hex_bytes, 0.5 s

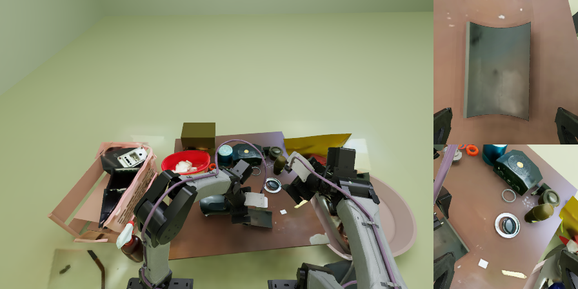R 246 579 404, -31 69 66, 70 -30 65, 89. L 109 757 368, 44 89 -9, -13 -4 -99, 88. Camera 818, -1 72 70, 100 1 0

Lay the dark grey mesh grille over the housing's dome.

8178737BF7F67719220028B08148EA7C37BE849000
